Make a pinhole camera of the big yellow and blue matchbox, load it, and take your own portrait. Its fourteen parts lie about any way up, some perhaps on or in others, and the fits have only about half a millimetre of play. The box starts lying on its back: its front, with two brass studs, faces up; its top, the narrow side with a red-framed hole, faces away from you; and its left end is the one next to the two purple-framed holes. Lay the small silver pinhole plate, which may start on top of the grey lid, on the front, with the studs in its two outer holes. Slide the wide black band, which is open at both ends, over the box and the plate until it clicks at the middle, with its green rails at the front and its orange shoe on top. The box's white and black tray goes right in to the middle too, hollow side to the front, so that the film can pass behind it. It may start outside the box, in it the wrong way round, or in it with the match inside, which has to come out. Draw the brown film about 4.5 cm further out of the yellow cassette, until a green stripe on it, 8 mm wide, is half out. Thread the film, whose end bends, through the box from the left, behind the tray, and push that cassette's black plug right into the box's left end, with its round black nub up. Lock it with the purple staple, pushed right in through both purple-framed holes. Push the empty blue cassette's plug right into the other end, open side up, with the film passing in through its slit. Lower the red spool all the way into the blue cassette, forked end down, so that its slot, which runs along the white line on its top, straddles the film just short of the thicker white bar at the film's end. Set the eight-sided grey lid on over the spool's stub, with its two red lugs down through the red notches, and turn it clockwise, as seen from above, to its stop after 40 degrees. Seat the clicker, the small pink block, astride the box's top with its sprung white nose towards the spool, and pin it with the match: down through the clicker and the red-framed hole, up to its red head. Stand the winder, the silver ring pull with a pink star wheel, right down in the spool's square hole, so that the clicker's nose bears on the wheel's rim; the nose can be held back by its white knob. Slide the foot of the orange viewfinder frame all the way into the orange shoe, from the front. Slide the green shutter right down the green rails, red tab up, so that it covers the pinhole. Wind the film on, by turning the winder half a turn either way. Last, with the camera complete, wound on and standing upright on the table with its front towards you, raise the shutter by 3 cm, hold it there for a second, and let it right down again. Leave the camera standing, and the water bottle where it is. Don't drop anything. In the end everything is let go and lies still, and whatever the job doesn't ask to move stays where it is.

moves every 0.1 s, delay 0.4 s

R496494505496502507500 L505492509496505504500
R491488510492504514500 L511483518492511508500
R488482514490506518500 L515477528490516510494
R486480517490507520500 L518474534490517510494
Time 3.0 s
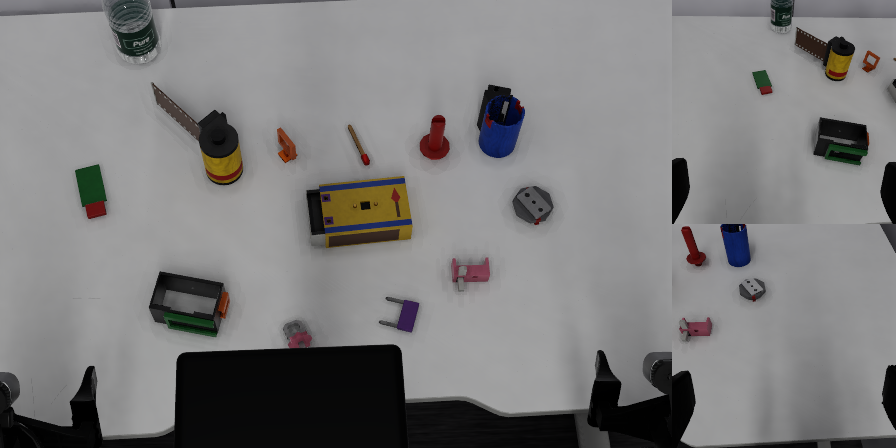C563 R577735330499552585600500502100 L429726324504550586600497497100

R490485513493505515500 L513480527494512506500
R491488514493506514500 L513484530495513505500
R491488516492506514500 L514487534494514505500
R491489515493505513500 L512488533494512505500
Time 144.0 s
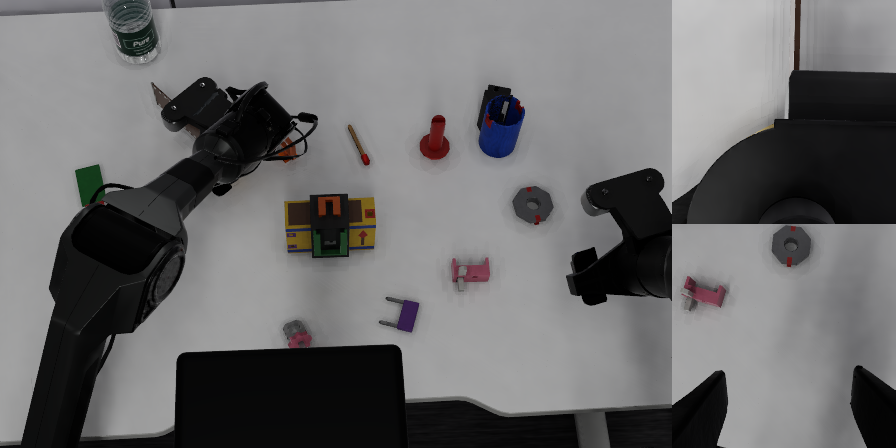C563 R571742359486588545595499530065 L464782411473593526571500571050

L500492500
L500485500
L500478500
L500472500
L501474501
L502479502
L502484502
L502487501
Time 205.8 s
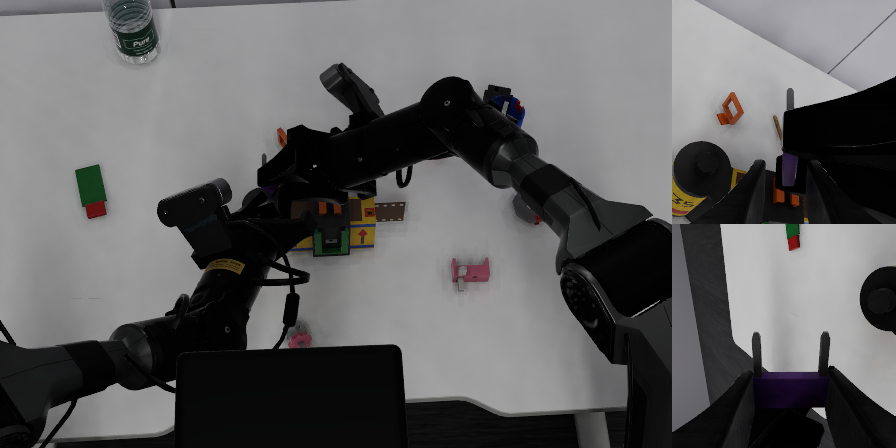C563 R481740381416555498555584502037 L483741380525542587584446502021

L502499502
L502499502
L502499502
hold
hold
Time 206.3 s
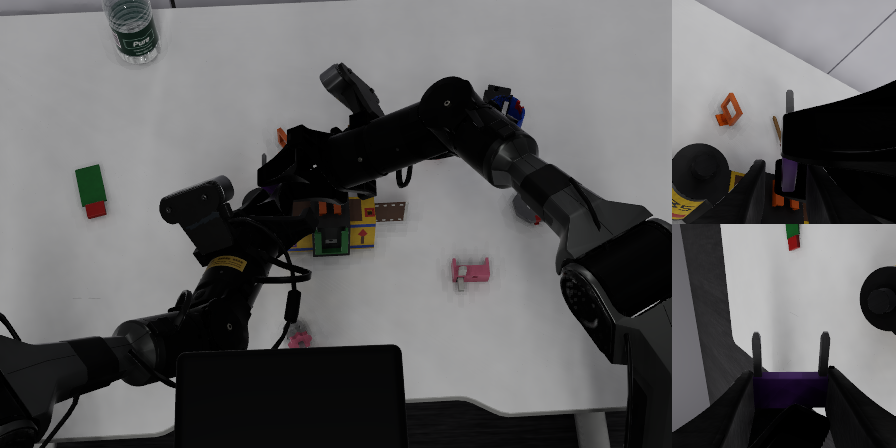C563 R481740381416555498555584502037 L483742380525542587584446502021

hold
L500500500499500500480
L500500500499500500480
L500500499500500500494
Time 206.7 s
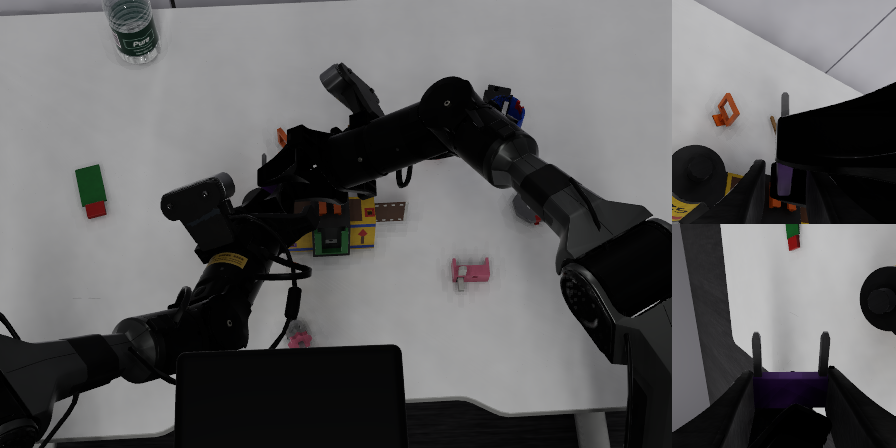C563 R481740381416555498555584502037 L484741381526542587584446501021

L500499499500500500495
L499499500500499500495
hold
hold
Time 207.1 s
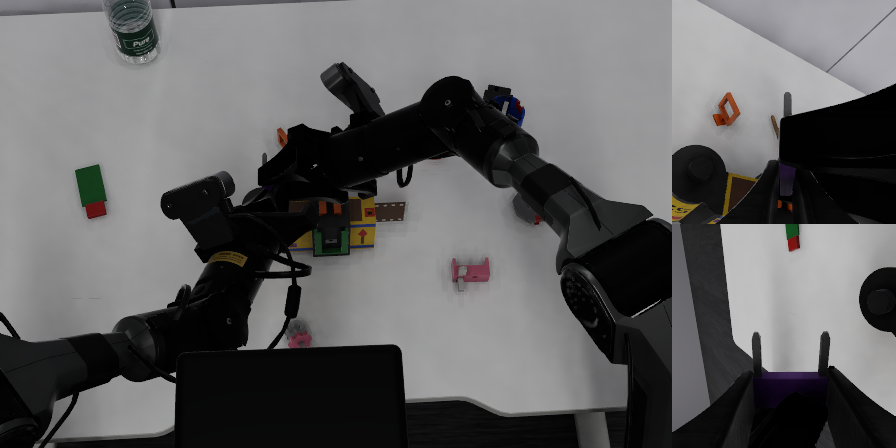C563 R481740381416555499555584502037 L484742381526543587584446502007

hold
hold
hold
R500500499500500500514
R500501499500500500511
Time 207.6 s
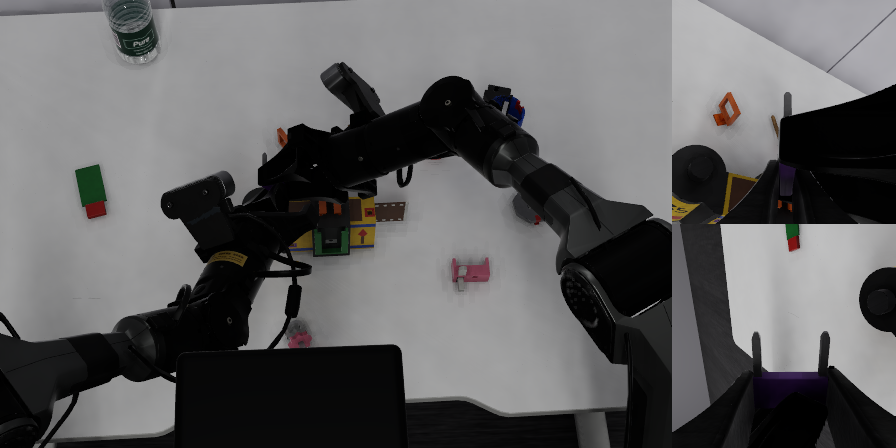C563 R481740381416555499555584501037 L484742381526543587584446502007

R500501499500500500506
hold
hold
hold
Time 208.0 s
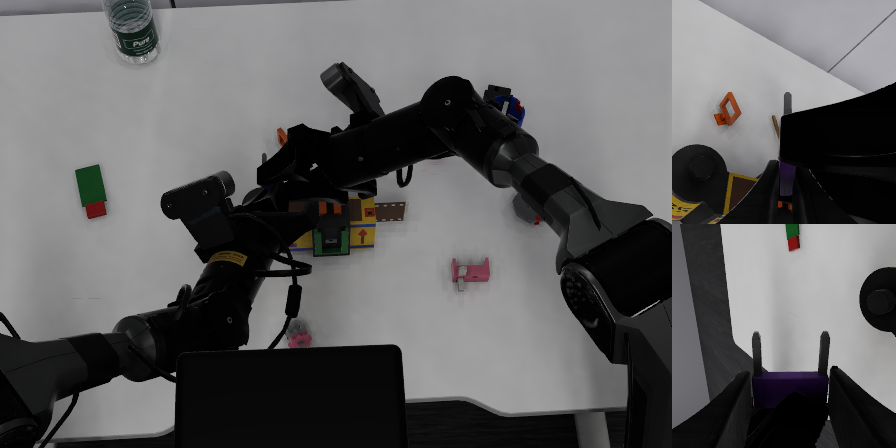C563 R481740381416555499555584501047 L484742381525543587584446503007

R510494499
R519488499
R527483500
R531480500
R522487500
R513493499
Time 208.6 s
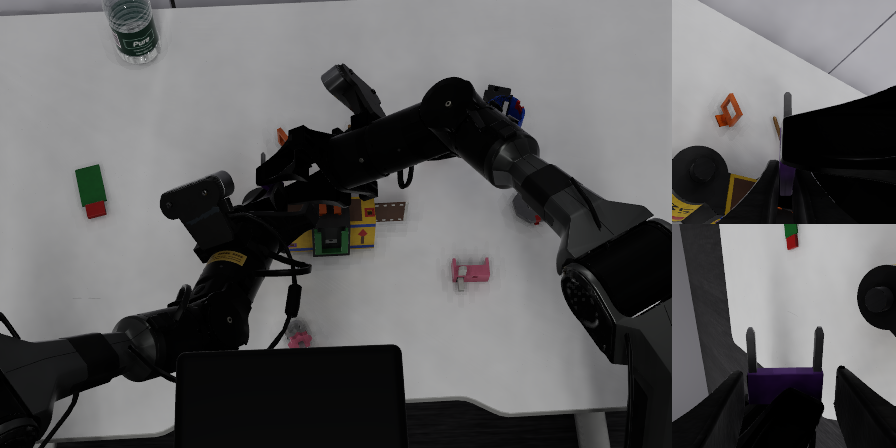C563 R482740380416555498555584501047 L483741381525543587584446503007

R506498499
R504499499
R503499499
R504499499
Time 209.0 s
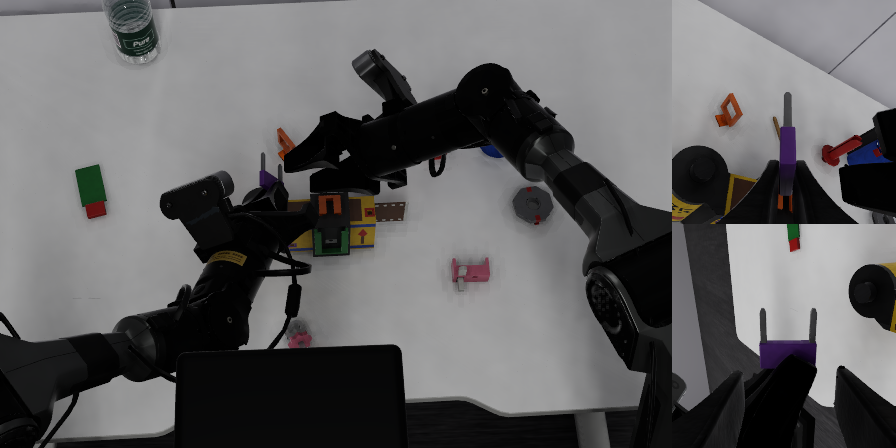C563 R490734381416554499554584502047 L483741381525543587584446503007

R503499500
R502499500
hold
hold
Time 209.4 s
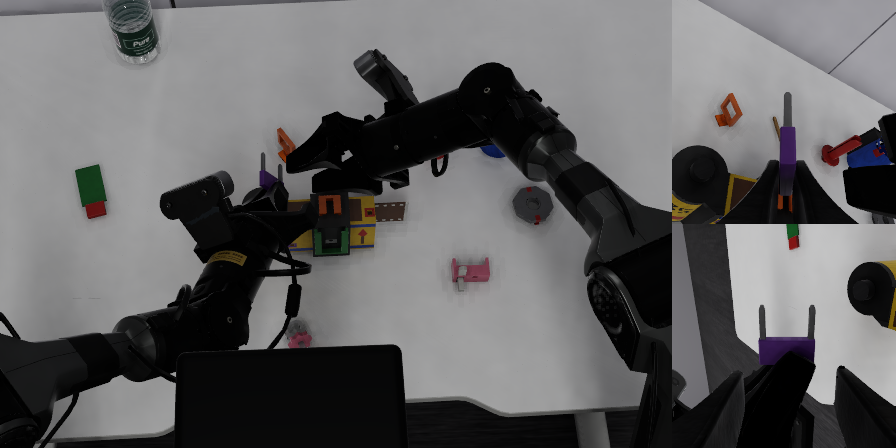C563 R490734381416554498554584502047 L483741381525543587584446503007

hold
hold
R502503501504497499500 L496493487
R504506501508493498500 L492487474
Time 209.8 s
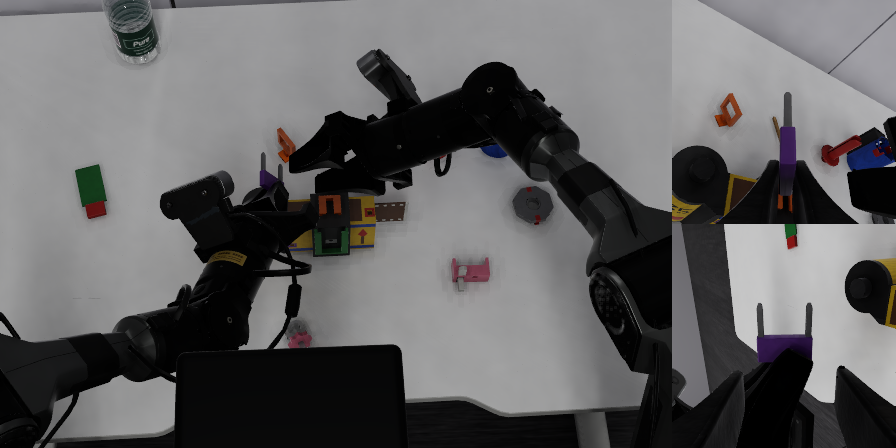C563 R491734381416555498555584501047 L483741381525543587584446503007

R506508502511490497500 L489481465500501501495
R508511502514487497500 L494486474499499508495
R509513503516485496500 L500490485499499515495
R509514504517485496500 L505511492499498520495
R508513505517485496500 L508527495499499521495
R506510504513488497500 L507531497499499517495
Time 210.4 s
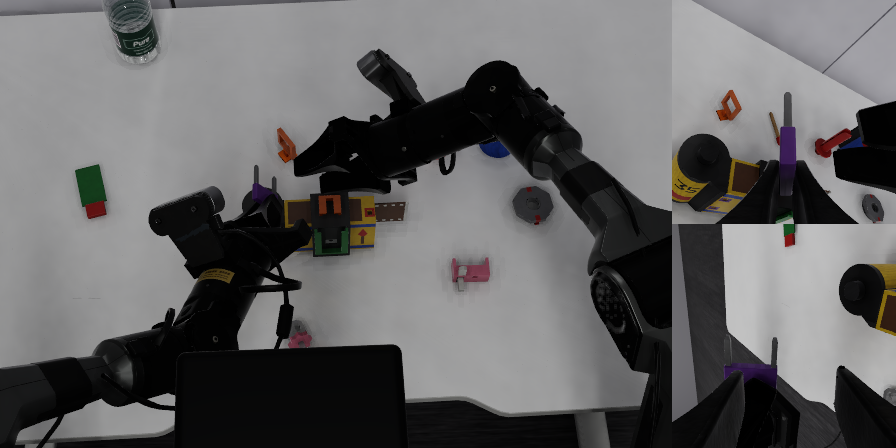C563 R493735381417556497555582514047 L481736372525542587585447502007

R505510504512489497500 L508535498498499516495
R506510504512489497500 L509538498499499516495
R505510504512489497500 L509539498499499515495
R506510504512489497500 L508542498499499513495
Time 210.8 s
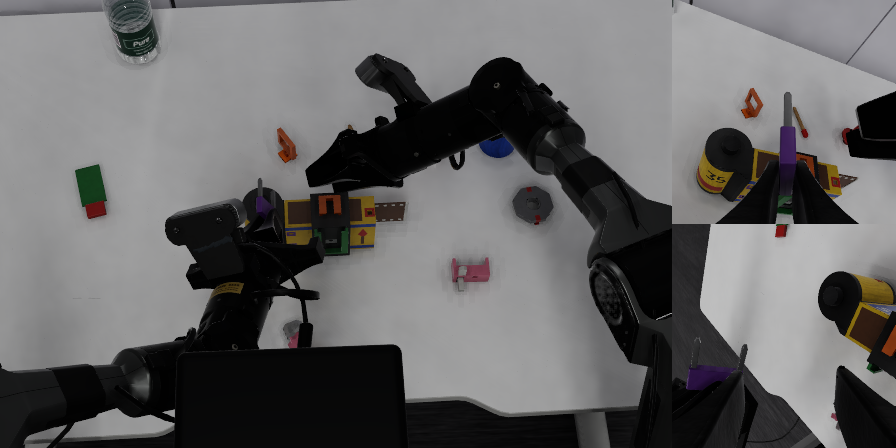C563 R496739381420560494554576536047 L483741370513548587594467504007

R506510504512489497500 L508542498500499512495
R506510504512488497500 L508544498500499511495
R503508503509491498500 L507530499500500508495
R503508503509492498500 L506531499500500506495
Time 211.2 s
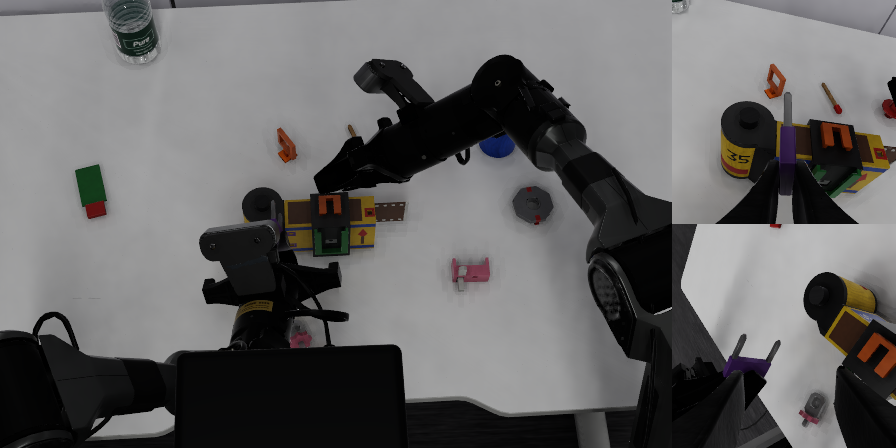C563 R498742382423563492551569551047 L484754370504551586599484505007

R504509503509491498500 L506535499500500505495
R506510504511490498500 L506542499500500505495
R504509504508492498500 L506532499500500503495
R506511504511490498500 L505517499
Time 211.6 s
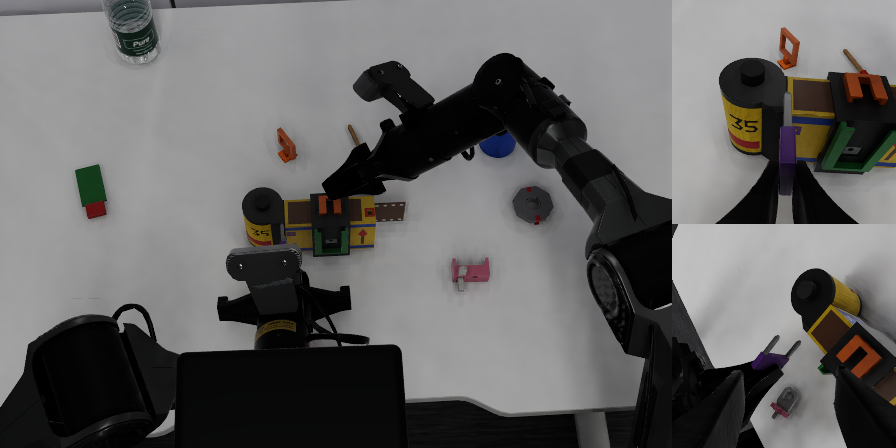C563 R500744382425565491547562563047 L485765370497551586600495506007

R507513504513487497500 L504506499
R509515505517485496500 L503502499
R510517505518484495500 L503502499
R511518506518484495500 L502502499
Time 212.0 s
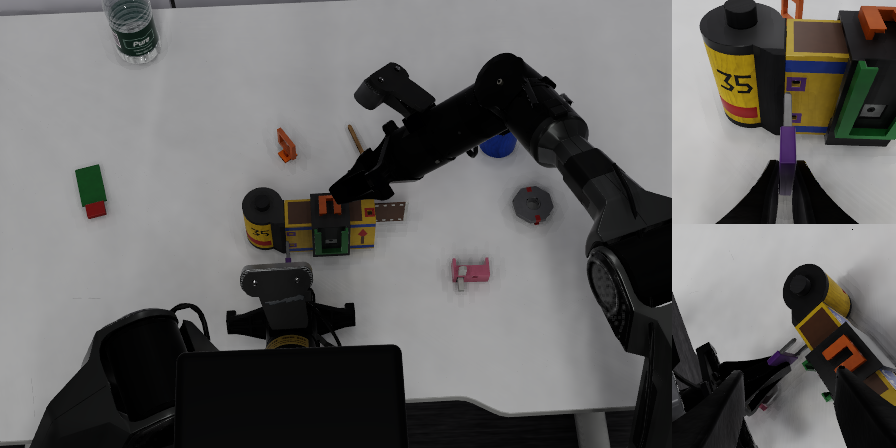C563 R502745383426567491542556572047 L486776370494552585600500506007

R511519506518484495500 L502502499
R511519507518485495500 L502502500
R511519507518485495500
R510518507517486495500
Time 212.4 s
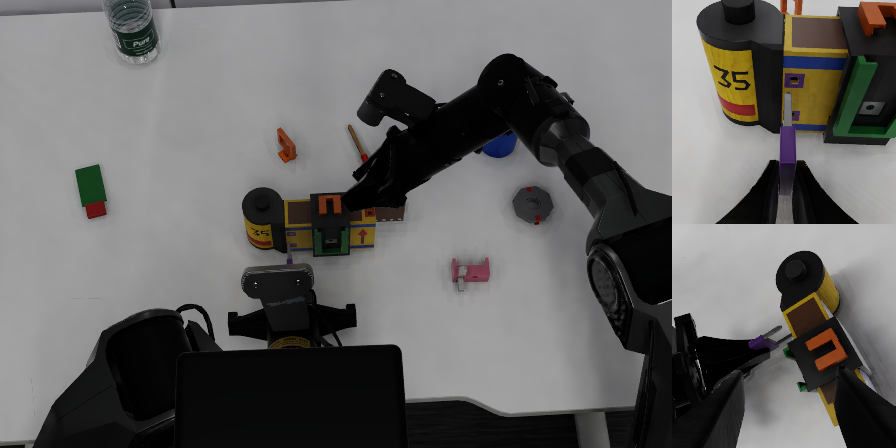C563 R505749383430571490527540588047 L486776370495551586600500507007

R509516507515487496500
R508514506513489497500
R505511505509494498500
R505511505508495498500
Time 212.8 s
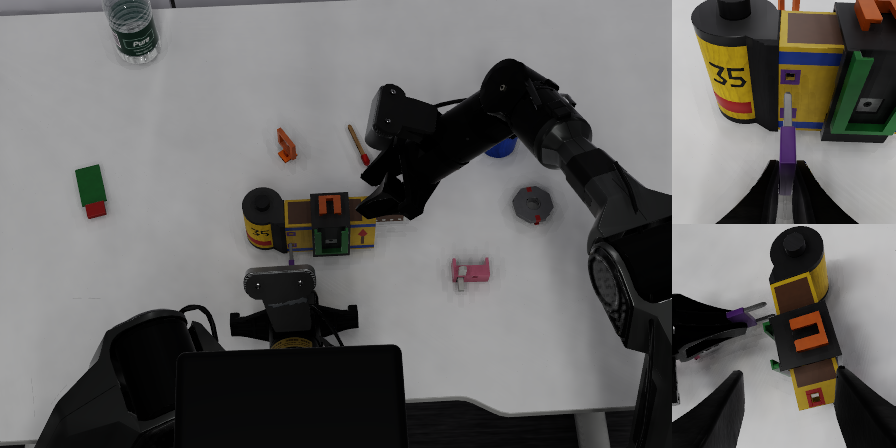C563 R508753384435575491512521597047 L487777370495551586600500506007

R505511505509494497500
R506511506510492497500
R505510506510493497500
R504507505507496498500
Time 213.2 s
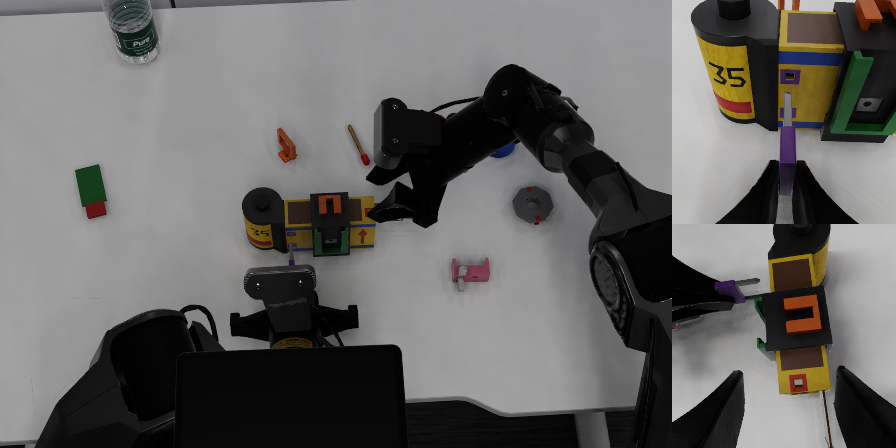C563 R510756384437577493502511599047 L487777370495551586600500506007

R502505504504498499500
R501503504
R501503504
R500503504
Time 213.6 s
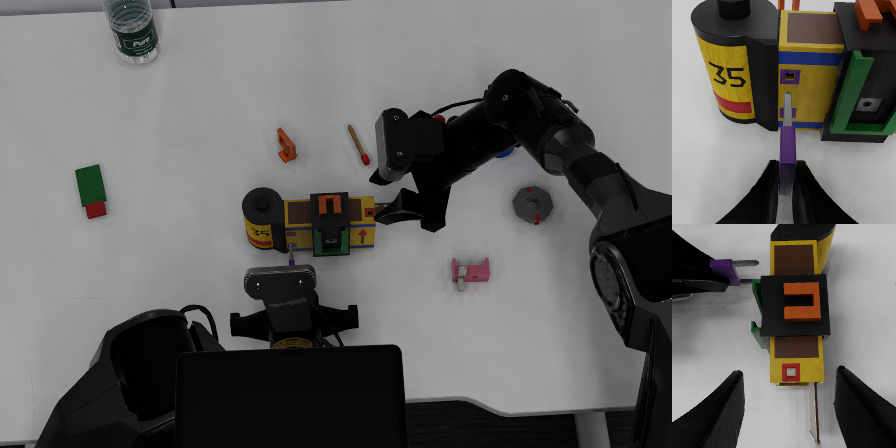C563 R512758385439579495494502600047 L487777370495551586600500506007

R500503504
R500503503
R500502502
R500502501
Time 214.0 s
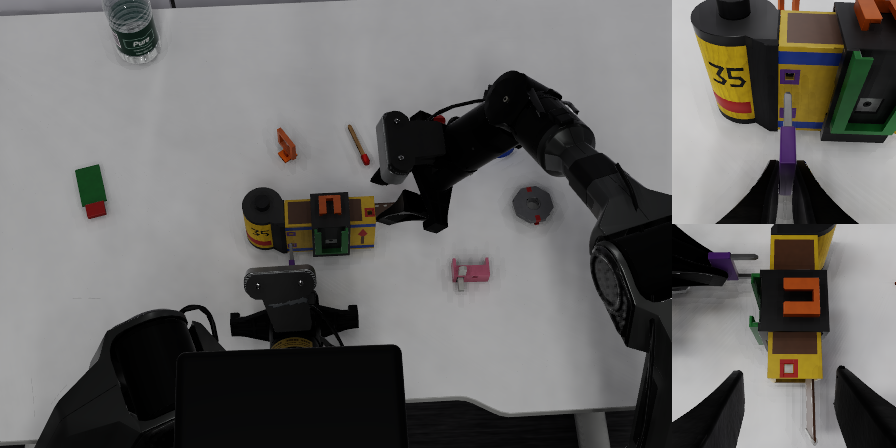C563 R512758385439579495493501600047 L487777370495551586600500506007

R500502500
hold
hold
hold
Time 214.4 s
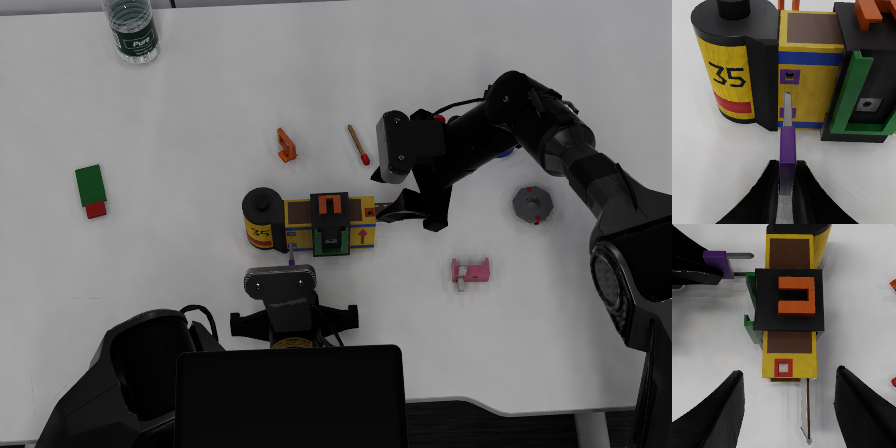C563 R512758386439579496493500600047 L487777370495551586600500506007

hold
R495507500
R492513500500501500500
R492513500
R491512500
R489509499
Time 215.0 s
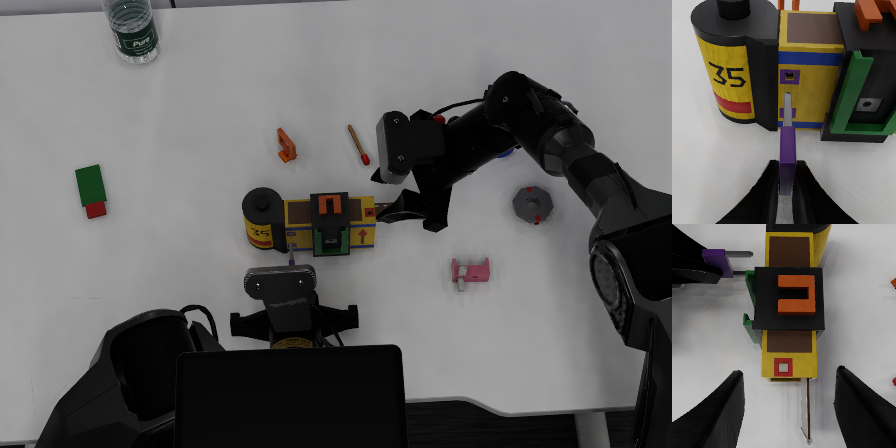C563 R512759386439579496493500600047 L487777370495551586600500506007

R489508499
R490507498
R491506499
R491506499
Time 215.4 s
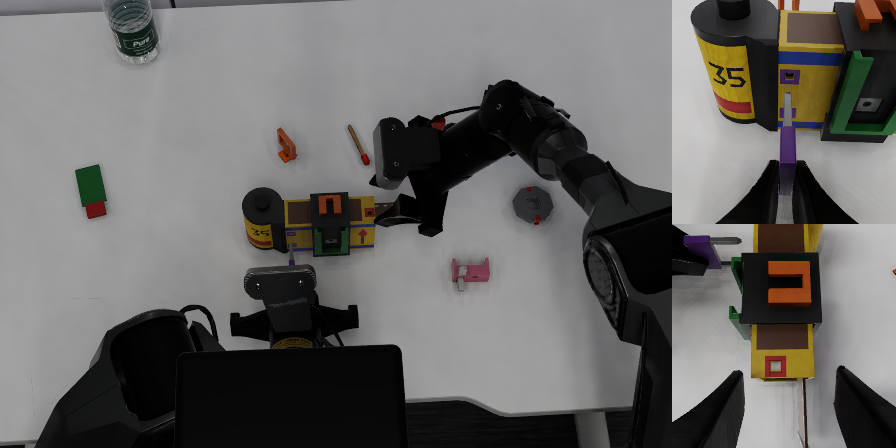C563 R511764387440580497495500600047 L487777370495551586600500506007

R490506498
R491505498
R493502498
R495500498
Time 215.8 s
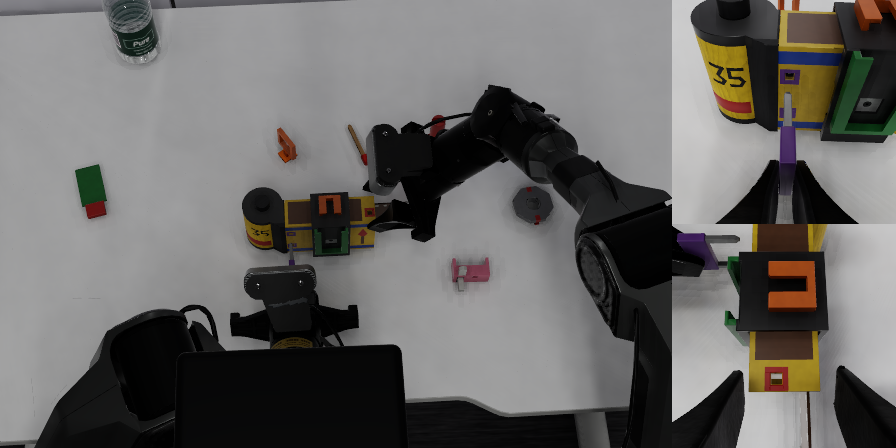C563 R510767387440580497495500600047 L487777370495551586600500506007

R495499498
R495498498
R495498498
R496498498
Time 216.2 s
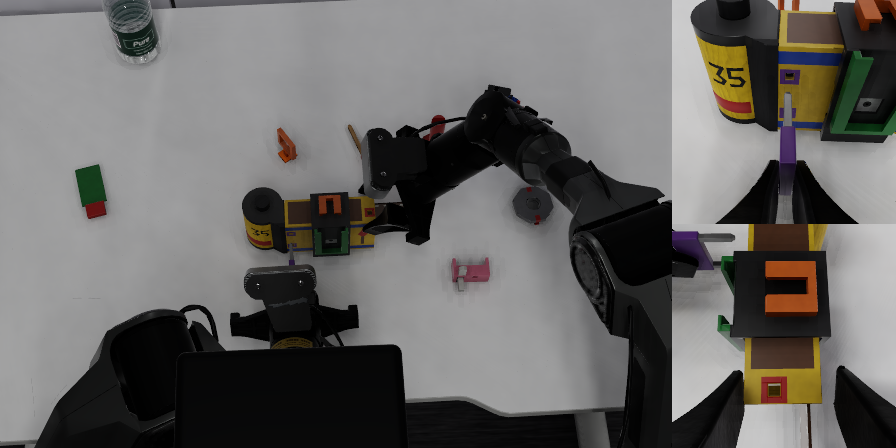C563 R509769387440580498495499600047 L487777370495551586600500506007

R498499499
hold
hold
R500500500500501500477
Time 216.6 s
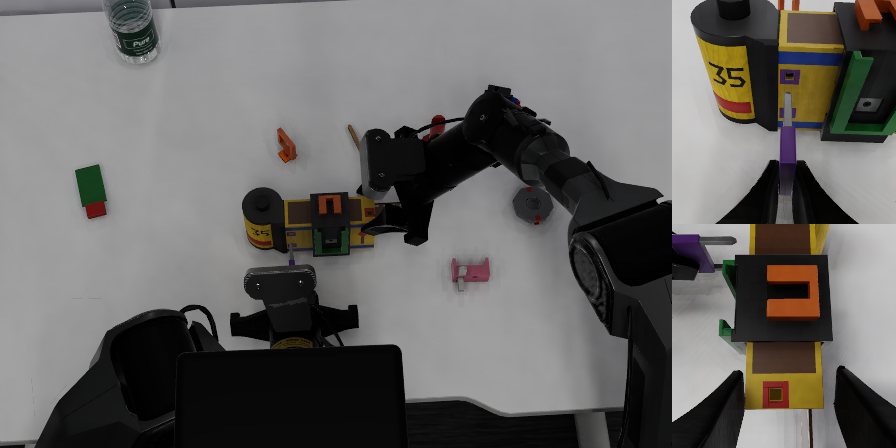C563 R508768387439580497495499600047 L487777370495551586600500506007

R500500500500501500477
R500499500500501500488
R500499500500500500489
R500500499500500500488
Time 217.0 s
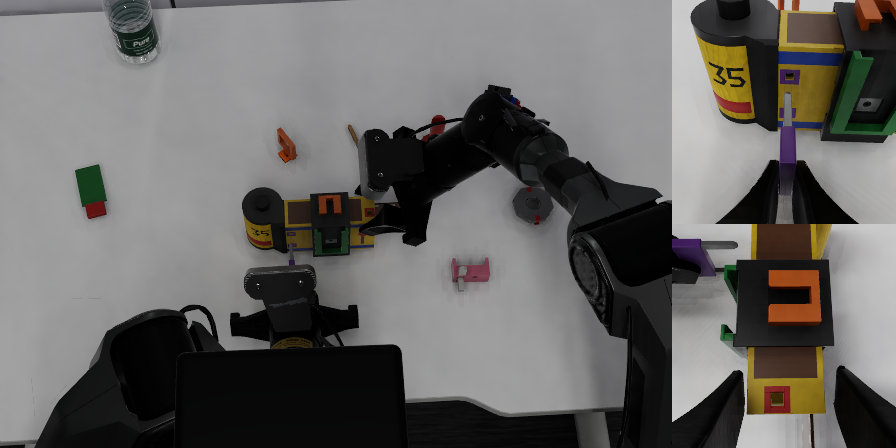C563 R508768386439579497495500600036 L487777370495551586600500506007

hold
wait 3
L499500503
L499500506500501501495
L499500506
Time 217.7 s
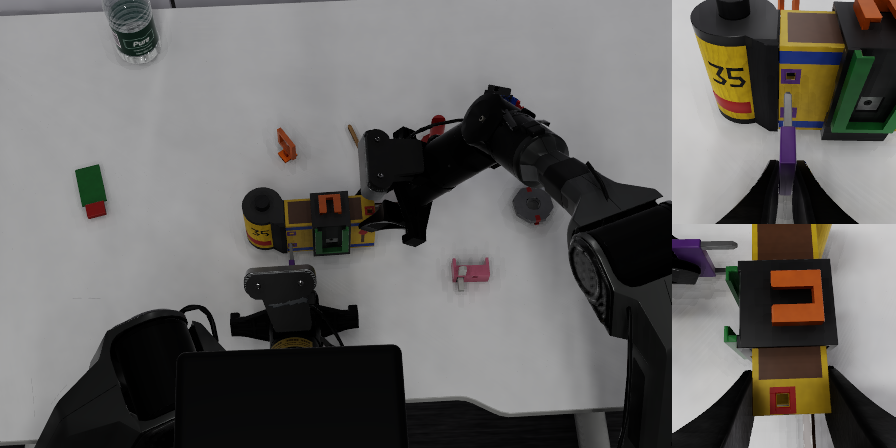C563 R508768386439579498495499600036 L487776370495551586600500506007

L499500504
L498501502
L498502501
L498502501
L498502501
L498502501
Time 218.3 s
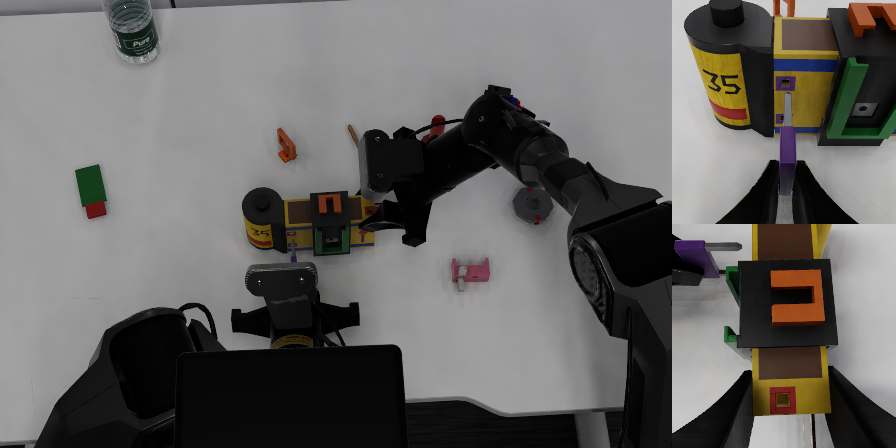C563 R508768386439579498495499600036 L487776370496550586600500505007

hold
hold
hold
hold
hold
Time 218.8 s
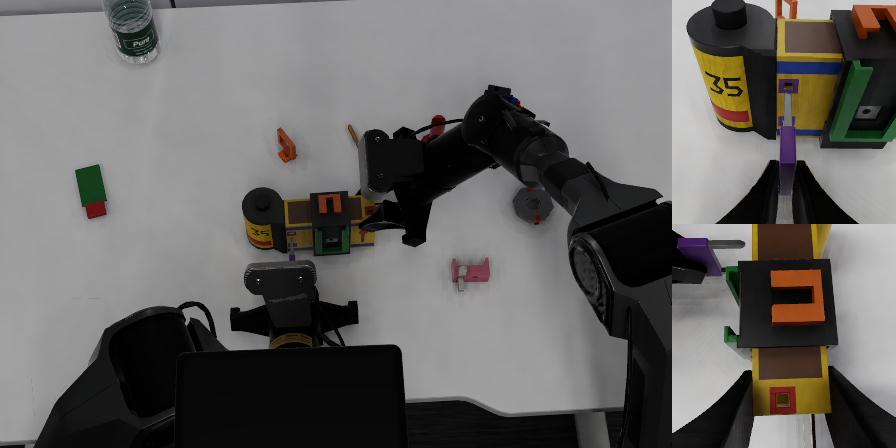C563 R508768386439579498495499600036 L487776371495550586600500506007

hold
L500500502
L501500504500499500495
L501500506
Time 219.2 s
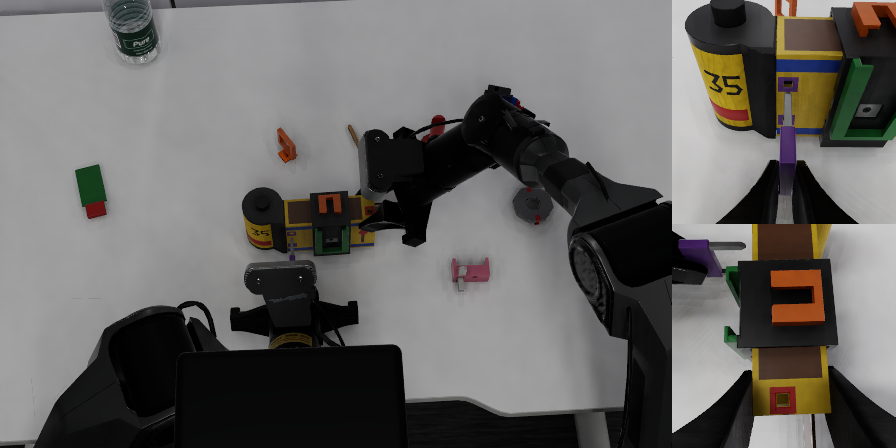C563 R508768386439579498495499600036 L487776371495551586600500505007

L502499507
L501499507
L502499507
L502499506
L502499504
L501500502
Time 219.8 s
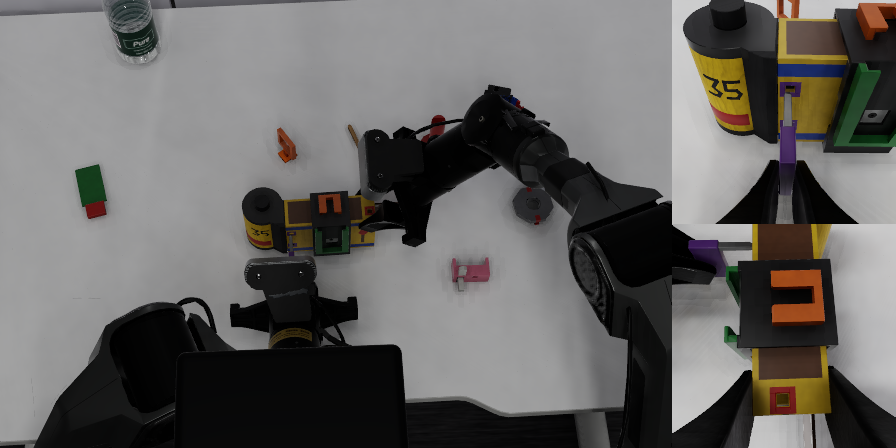C563 R508768386439579498495499600036 L487777373494551586600501506007

hold
hold
L501500504
L501500507
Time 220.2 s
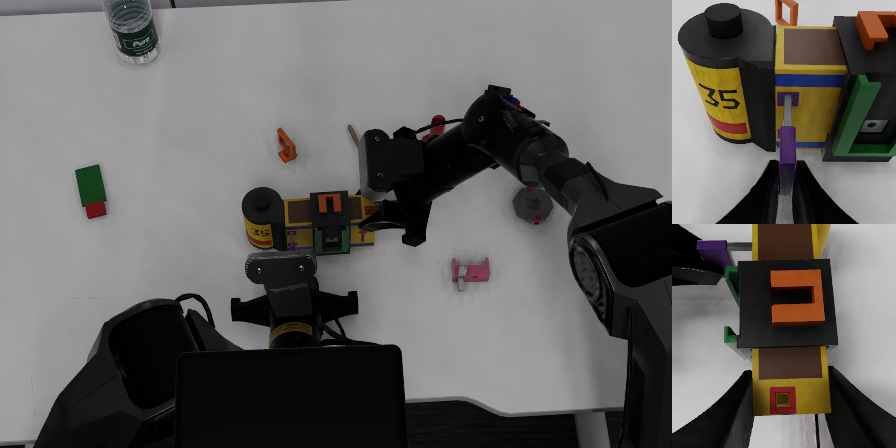C563 R508768386439579498496499600036 L487776374495551586600500506007

L500500507
L500500507
L500500507
L501500506
L501500506
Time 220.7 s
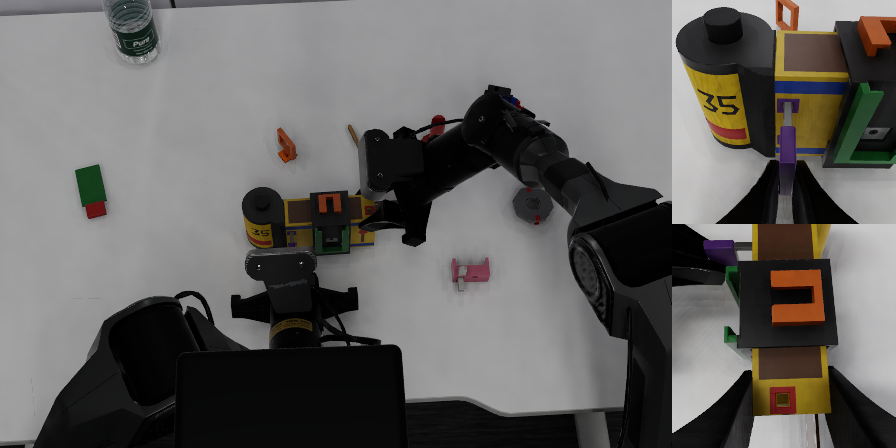C563 R508768386439579498496499600036 L487776376495551586600500506007

L500500506
L501500504
L501500502
hold
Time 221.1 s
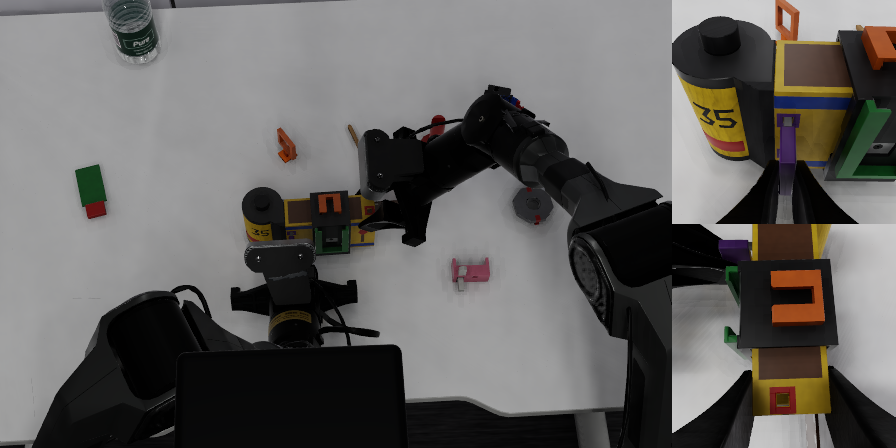C563 R508768386439579498495499600036 L487776378495551586600500506007

hold
hold
L501500500
L501500500500499500514
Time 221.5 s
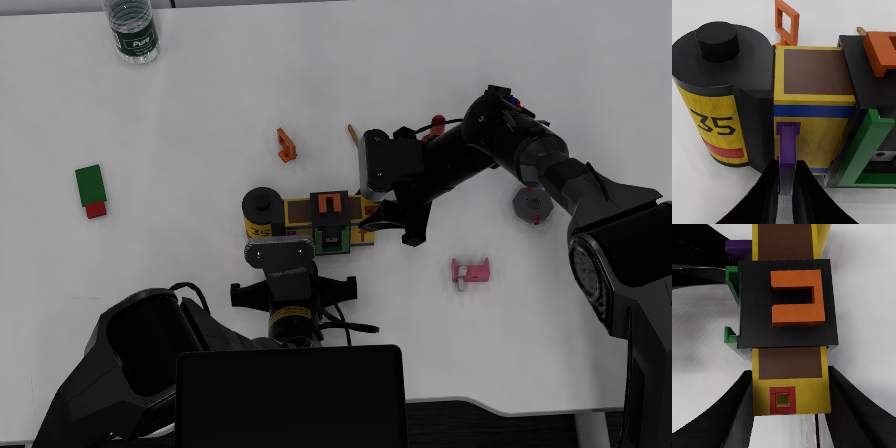C563 R508768386439579498495499600036 L486776378495551586600500506007

L500500500500499500509
L500500500500500500505
L498500499
L498500499
hold
L499494491
L499487484
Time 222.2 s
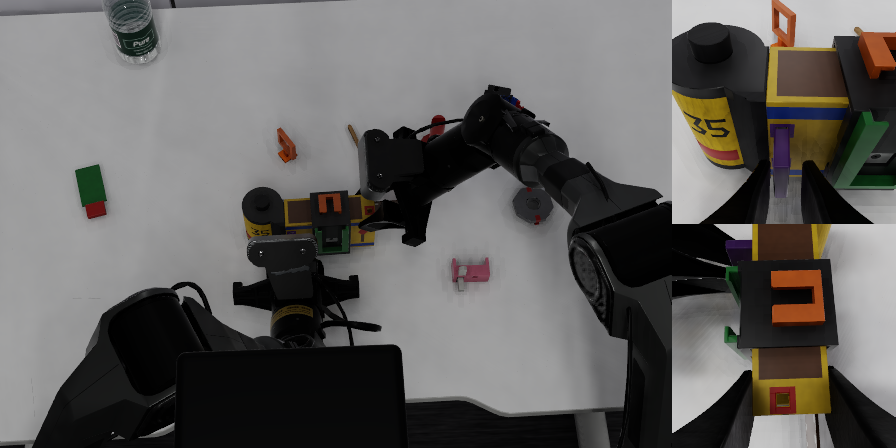C563 R508768386439579498495499600036 L487777379495551586600500506016

L499481478
L500477476
L500482484
L499489492
L498493497
L498494499
L499494499
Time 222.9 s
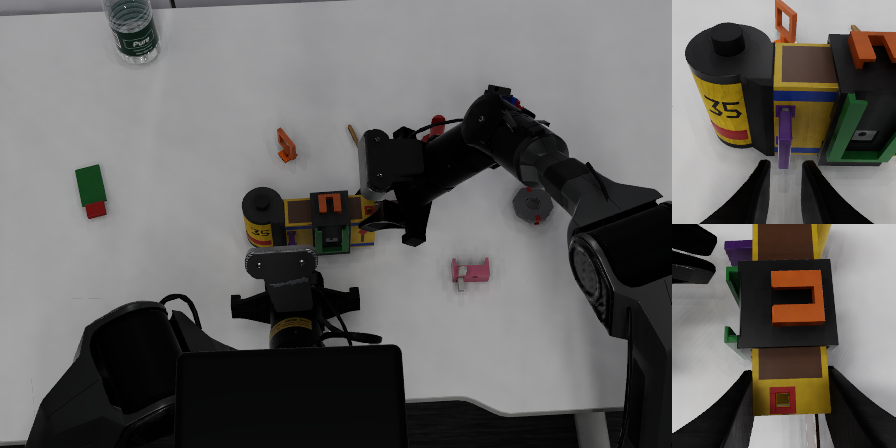C563 R508768386439579498495499600036 L487772372495552585600500506016

L499494499
L499495499
L499497499
hold
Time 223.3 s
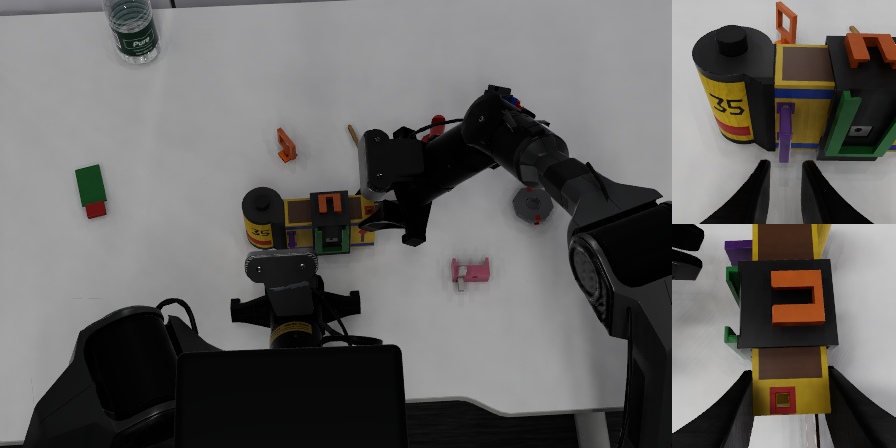C563 R508768386439579498495499600036 L487772372494552585600500507016

hold
hold
hold
R500500500500500500514
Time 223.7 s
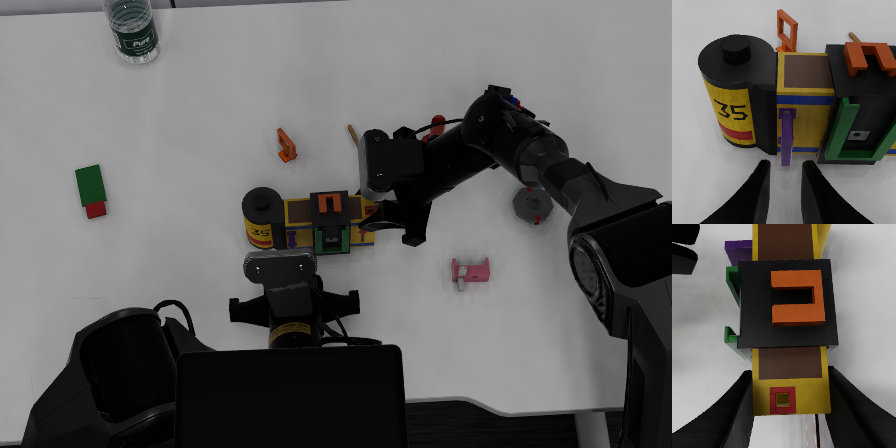C563 R508768386439579498495499600036 L487770371494551586600500507016

R500500500500500500510
R500500500500500500506
hold
hold
hold
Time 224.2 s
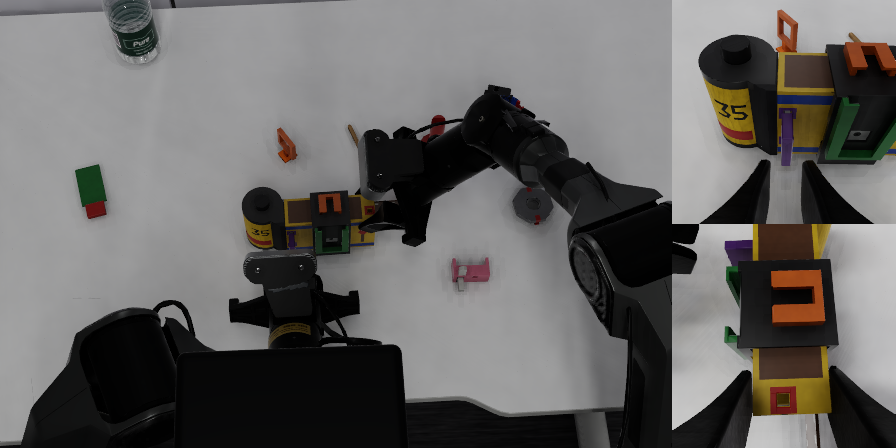C563 R508768386439579498495499600046 L487770371494551586600500507016

R505491500
R511482500
R515475500
R518472502
R514479504
R509488505
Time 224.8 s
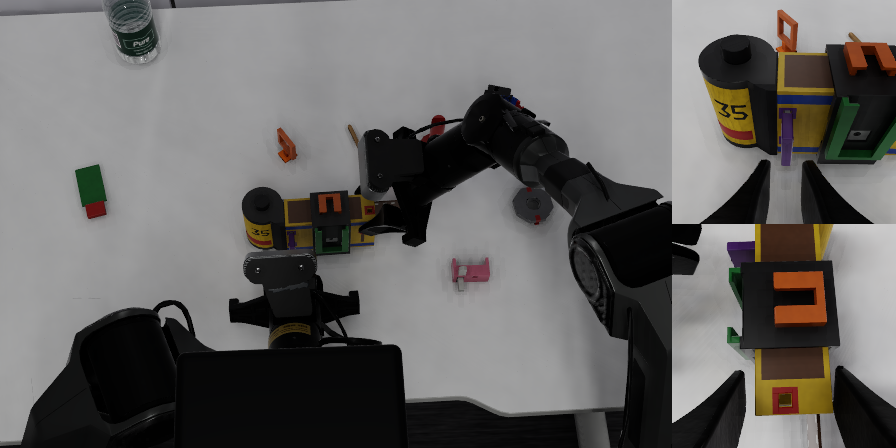C563 R508767385439579497494499600046 L487770371494551586600500507016

R505494505
R504496505
R504496505
R504496506
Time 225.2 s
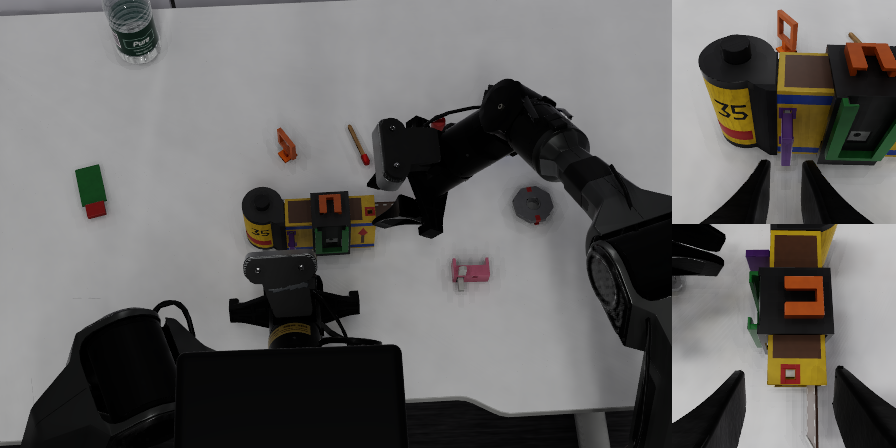C563 R511760385439579496493500600046 L487770371494551586600500507016

R503497505
R502498503
hold
hold
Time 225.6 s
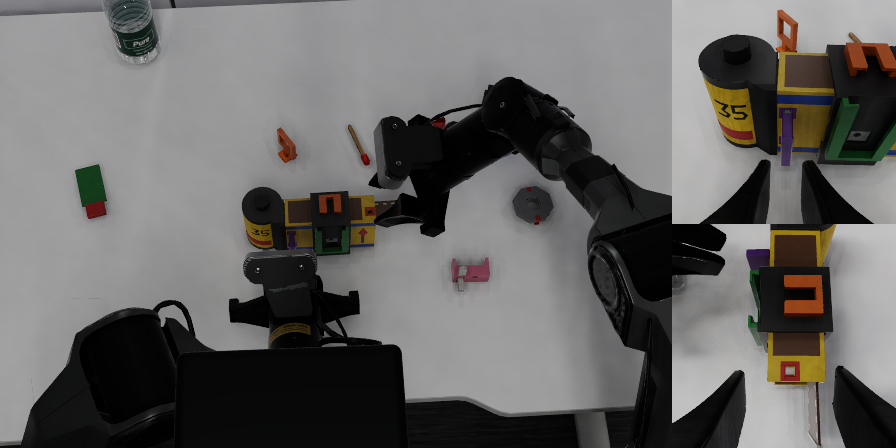C563 R512760386439579497494500600046 L487770371494551586600500507016

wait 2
R504497503499506500500 L507488507500501495506
R509495507499513500500 L514476513501503490506
R511494509499515500500 L518472515501503488500
R513498510499518499500 L518469521500507487506
R515502512499519499500 L516468525499510486506
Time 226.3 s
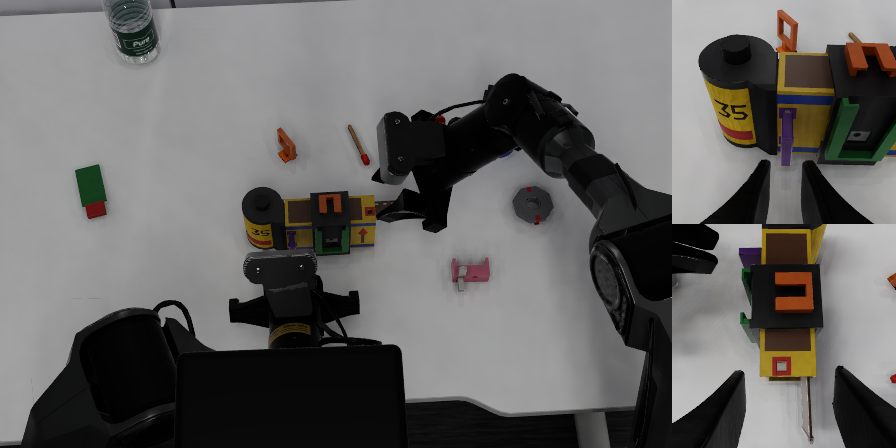C563 R513759387439579498496499600046 L487770371495551586600500507018

R513503511499517499500 L513472524499510488500
R513504511499517499505 L508470523499511489508
R514503511499518498505 L504467523499512489508
R514503511499518498500 L502465522499512489500
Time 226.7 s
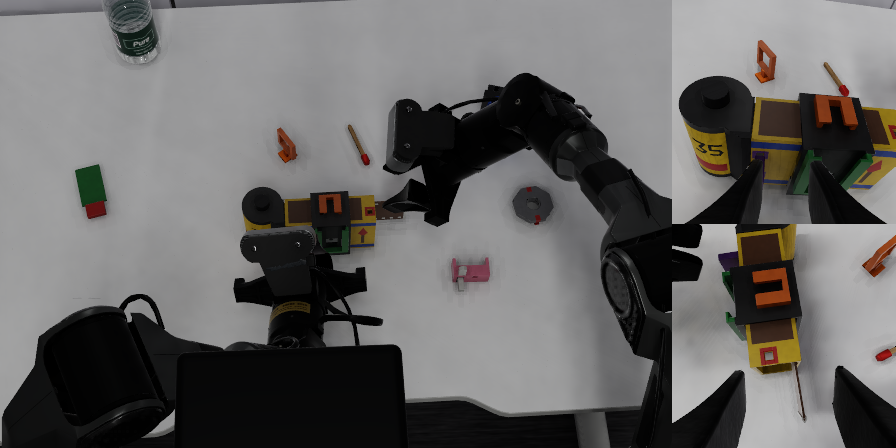C563 R516756389439579507513501599046 L491760377506550586599486502026

R514504512500518499500 L492467518498512492510
R514504512500518499500 L484468514497513494509
R514504512500518499500 L480470511497513496505
R515504512500518499500 L473477505496511500509
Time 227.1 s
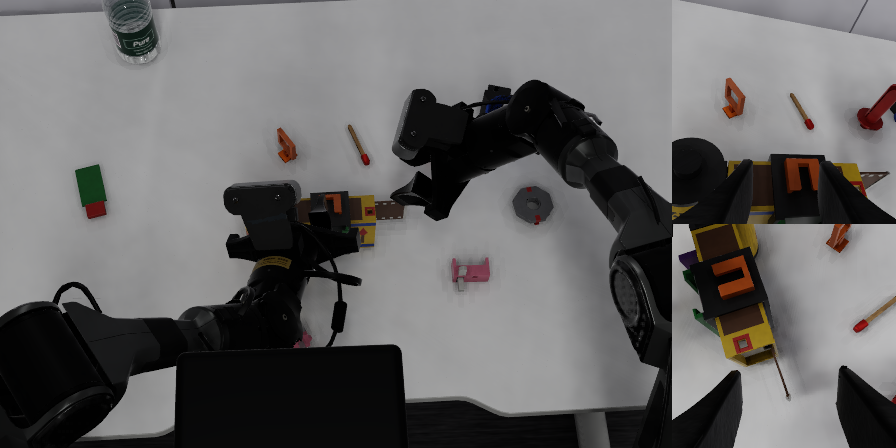C563 R519756392443580516531503595050 L491750385521549585596474491033

R515504512500518499500 L467483500496510504509
R515504512500518499500 L464487497496509507500
R515504512500518499505 L463488493496509508508
R515504512500518499505 L463487489497509509508
